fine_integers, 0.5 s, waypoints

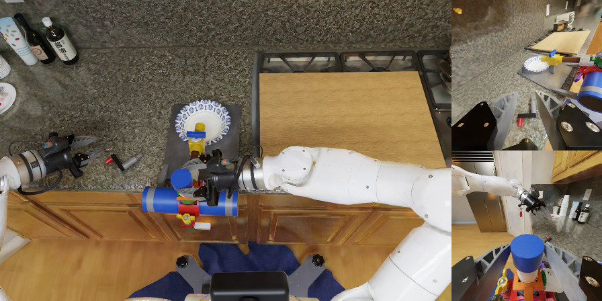R 352 163 231, 6 96 -26, 100 -7 -1, 52. L 491 420 192, 61 -62 -49, -77 -60 -19, 33. Camera -12 0 1031, 49 6 -87, 0 -100 -7
35221,16296,23086,-14604,-13554,-11101,5236,49116,41951,19163,21708,-12164,13973,3264

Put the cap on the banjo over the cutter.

35125,15959,23183,-14573,-13517,-11118,1214,49120,41935,19160,21724,-12151,13963,3281
